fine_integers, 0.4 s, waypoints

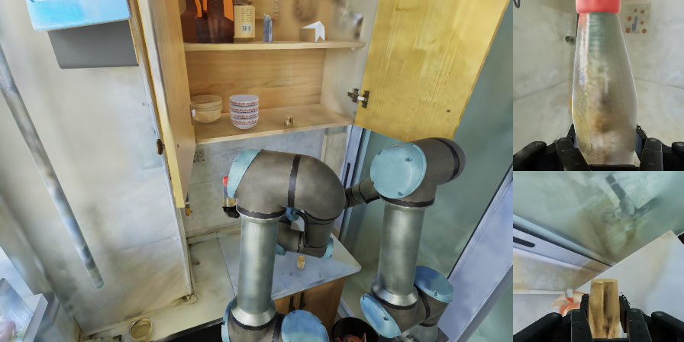R 521 -210 322, 30 -54 -79, -76 36 -54, 34. L 574 242 410, 77 54 -33, 57 -82 -1, 60. Camera -269 436 1055, 82 -31 -49, -35 -94 0
52133,-21042,32153,-14561,25861,-10274,3449,57410,24151,40968,-22005,-6857,-15671,5994

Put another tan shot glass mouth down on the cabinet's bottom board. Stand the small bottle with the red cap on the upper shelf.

50551,-20362,43653,-17577,22255,-13982,0,50649,19487,54900,-23390,-4292,-17128,1981
